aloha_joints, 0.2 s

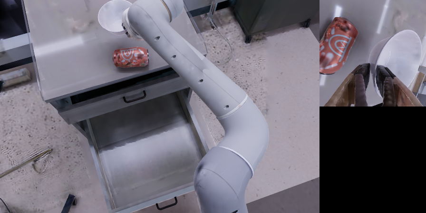R joints 8 33 23 34 -18 80 -85, 772 -105 142, 55 16 -82, 79 23 57, 7. Camera 244 3 829, 34 -14 -93, -38 -93 0
[0.148, 0.576, 0.397, 0.590, -0.306, 1.390, -1.475, 0.05]

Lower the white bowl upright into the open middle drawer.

[0.149, 0.571, 0.396, 0.589, -0.302, 1.398, -1.476, 0.00]
